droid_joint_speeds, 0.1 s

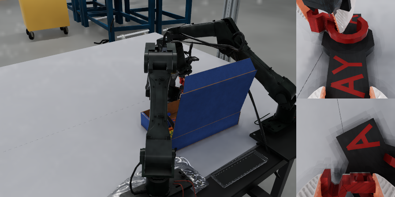R joints 17 149 133 -81 14 116, 465 -199 36, -4 -27 -96, -99 16 -1, 44. L joints -33 139 75 35 33 16, 410 -118 17, 28 -86 -42, -95 -31 -1, 39. Camera -404 589 625, 71 -48 -51, -56 -83 0

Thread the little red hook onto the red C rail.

[0.00, -0.02, -0.04, 0.02, -0.01, -0.01, 0.63, 0.00, 0.00, 0.00, 0.00, 0.00, 0.00, 0.68]
